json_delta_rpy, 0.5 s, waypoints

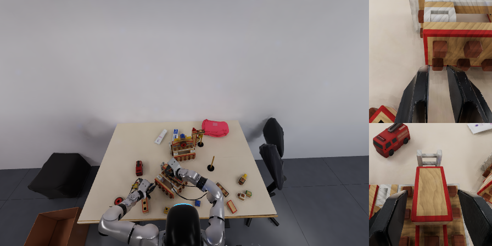R 379 95 133, 51 67 -54, 79 -61 0, 50. L 296 193 55, 69 -53 -49, -61 -80 0, 17. Camera -61 -8 1004, 70 1 -72, 2 -100 1

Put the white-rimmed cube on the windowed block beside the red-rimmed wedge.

{"right": {"position": {"x": -20.5, "y": -47.3, "z": 41.9}, "rotation": {"roll": 5.4, "pitch": 2.3, "yaw": -4.6}, "grip": 0.70}, "left": {"rotation": {"roll": -0.1, "pitch": 0.0, "yaw": 0.0}}}
